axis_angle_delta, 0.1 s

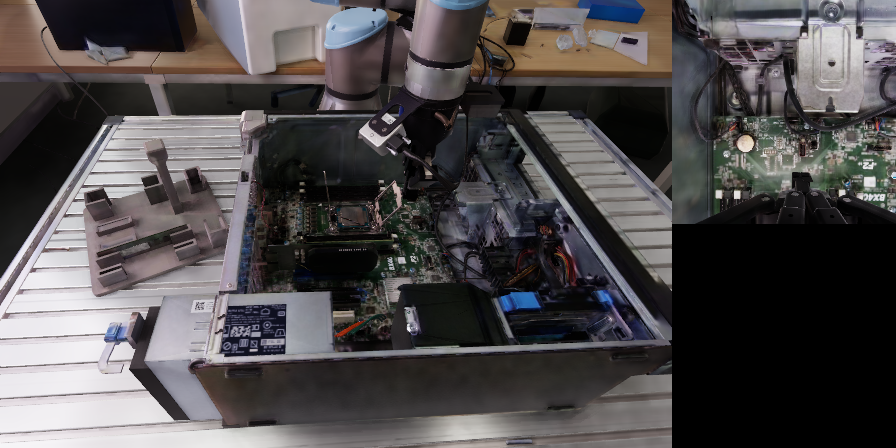R 321 65 71, 0 0 -100, 100 0 0, 0. Camera 766 -94 464, -69 6 -72, 6 100 3

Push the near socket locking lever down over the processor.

position: 0.4 -1.4 -0.5
